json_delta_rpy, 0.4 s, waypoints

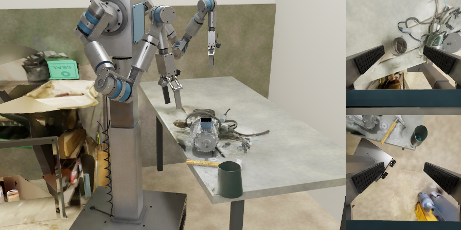R 319 -422 354, 17 1 -98, 57 -81 9, 92. L 411 401 324, 3 -2 -100, 2 -100 2, 93. Base. Camera 552 -1873 857, -15 93 -34, 99 16 0

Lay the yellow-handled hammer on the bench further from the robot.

{"right": {"rotation": {"roll": -0.1, "pitch": 0.0, "yaw": 0.0}}, "left": {"position": {"x": -0.2, "y": 0.2, "z": 0.0}}, "base": {"forward": 18.6, "left": 6.5, "turn_left": 2.2}}
